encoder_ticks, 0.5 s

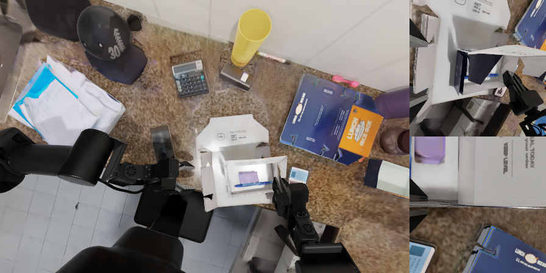R joints 55 -49 -32 -144 -43 60 3, 266 -358 72, 50 12 -86, 43 -90 12, 10. L joints -25 48 -58 -141 77 53 16, 200 -48 137, 5 -78 -63, -88 -33 34, 59. Camera 337 -51 724, 1 0 -100, 29 -96 0
2677,1492,1686,409,1554,2730,2083,10,1764,2594,1386,443,2921,2651,2232,59

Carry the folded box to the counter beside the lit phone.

2674,1490,1688,409,1552,2736,2078,6,1764,2594,1386,443,2921,2651,2232,60
